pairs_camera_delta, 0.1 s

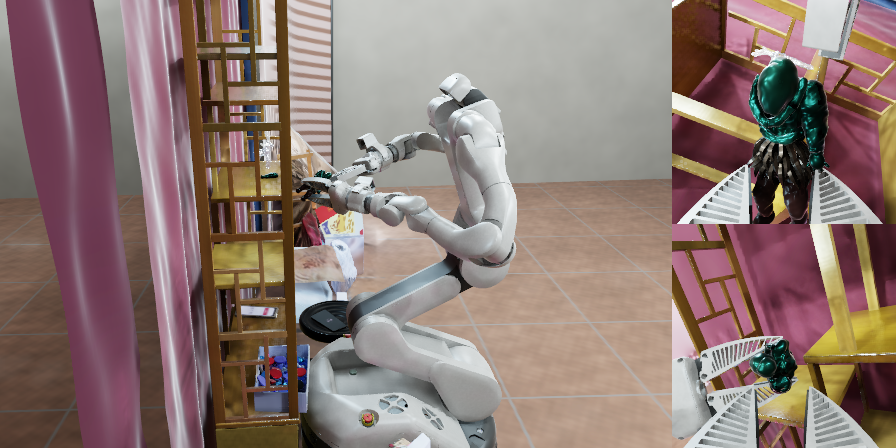R 1 -149 1949, -73 39 -56, -60 2 80, 42. L -87 -111 1879, -78 -20 59, 24 78 58, 51. Camera 1172, 0 -94 -34

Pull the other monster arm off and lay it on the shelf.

R: position x=-1 y=+3 z=-4 rotation rx=-0.1 ry=-0.1 rz=-0.1 grip=+1 | L: position x=-1 y=-2 z=-1 rotation rx=+0.4 ry=-0.2 rz=-0.6 grip=-41
